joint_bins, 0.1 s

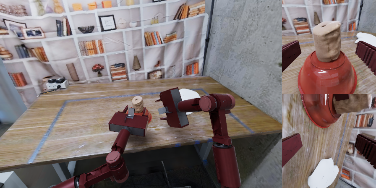R joints 160 -96 -95 -88 15 90 -101, 728 -103 105, 70 35 -62, 55 27 79, 85. L joints 29 89 -24 -83 39 56 -75, 742 25 95, 97 -22 -4, -22 -98 1, 89. Base. Camera 175 0 524, 86 0 -51, 0 -100 0

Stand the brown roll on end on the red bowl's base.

128 128 128 128 128 128 128 234 131 126 128 122 128 132 131 248 128 128 128
